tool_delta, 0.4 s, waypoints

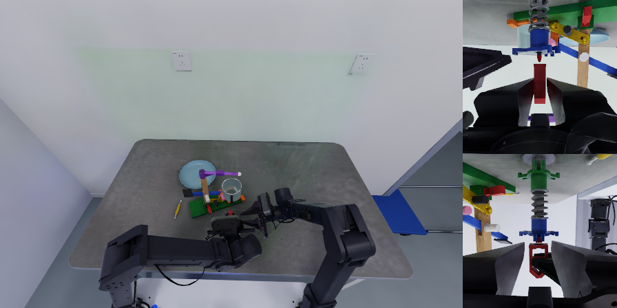R 50 730 354, -97 24 -5, 5 0 -100, 30. L -3 697 351, -5 32 95, -100 0 -6, 14. Camera 849, 0 71 70, 100 0 0

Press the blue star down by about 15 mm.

R503500500500502501498 L500500500500500500486
